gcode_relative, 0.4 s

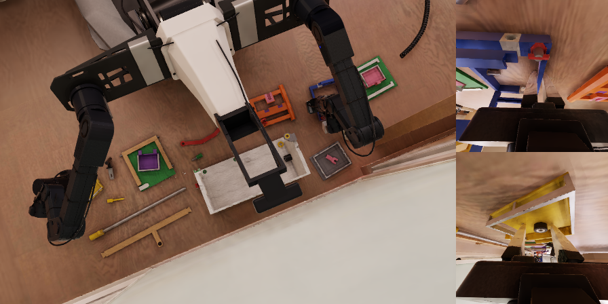R 23 -548 19, 8 47 -88, -98 19 1, 44. L 104 357 13, -25 6 -97, -14 -99 -3, 8. Camera 328 -115 1494, -13 6 -99, 42 91 0

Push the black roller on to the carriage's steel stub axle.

T1 G91 G1 X-0.3 Y1.0 Z-0.5 A0.1 B0.1 C-0.1 S11.3
T2 G91 G1 X0.0 Y0.0 Z0.0 A0.0 B0.0 C0.0 S0.0
